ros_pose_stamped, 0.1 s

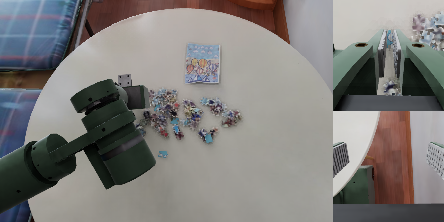R 321 -433 131, 32 1 -95, -2 -100 -2, 85. L 559 100 29, 43 9 -90, 19 -98 0, 8. Camera 279 -48 604, 41 10 -91, 12 -99 -6
right_pose: {position: {x: 0.3215, y: -0.4327, z: 0.1309}, orientation: {x: -0.987, y: 0.011, z: -0.160, w: 0.008}}
right_gripper: {position: 0.0852}
left_pose: {position: {x: 0.5593, y: 0.1001, z: 0.0287}, orientation: {x: -0.969, y: -0.095, z: -0.225, w: 0.023}}
left_gripper: {position: 0.0082}

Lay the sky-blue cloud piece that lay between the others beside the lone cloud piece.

left_pose: {position: {x: 0.5577, y: 0.0988, z: 0.0412}, orientation: {x: -0.969, y: -0.095, z: -0.225, w: 0.022}}
left_gripper: {position: 0.0057}
